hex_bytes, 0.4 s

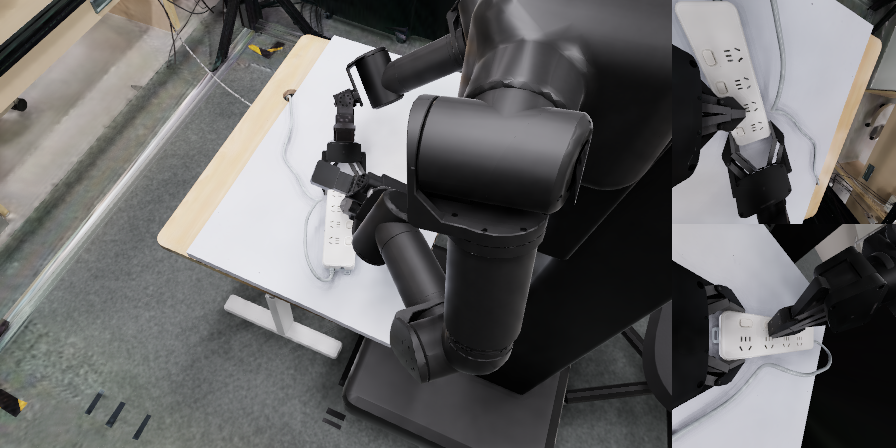R 10 959 649, -3 70 -71, -100 0 4, 71. L 20 925 592, -31 86 41, 33 -31 89, 0. Camera 976, -1 86 51, 100 1 0

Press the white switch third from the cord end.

80080080080080080075E7CC7D083E800800800FFF
